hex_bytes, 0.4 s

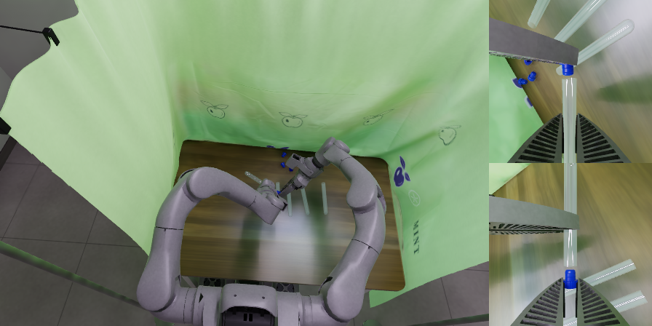R 169 1248 609, -53 83 -18, 34 40 85, 16. L 88 1226 643, 2 76 65, -53 56 -63, 17. Camera 1334, 0 85 53, 100 0 0

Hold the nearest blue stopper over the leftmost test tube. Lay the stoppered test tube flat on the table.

83D801803800800800FFF800800800800800800FFF
